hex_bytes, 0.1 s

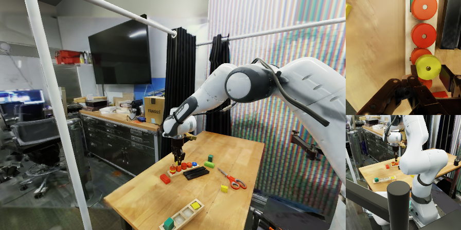R 25 488 777, 1 100 -1, 47 -1 -88, 35. Camera 563, 0 23 97, 100 1 0

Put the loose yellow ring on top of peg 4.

800800800800800800FF9
